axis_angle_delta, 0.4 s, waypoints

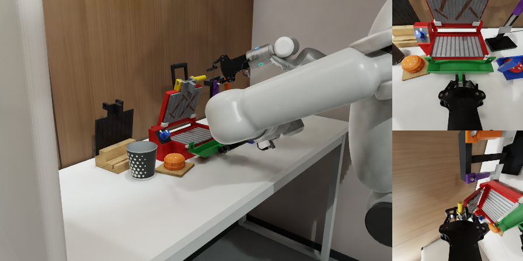R 622 -62 241, 88 26 -39, -41 0 -91, 26. L 504 26 32, 83 -1 -56, -1 -100 1, 12. Camera -152 909 467, 62 -71 -32, -75 -66 0

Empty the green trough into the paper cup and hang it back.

right position: 0.0 0.0 0.0; rotation: -0.85 -0.34 0.39 0.1; gripper: 2.6
left position: 0.2 0.7 -0.1; rotation: 0.41 -0.03 0.91 0.9; gripper: 0.0
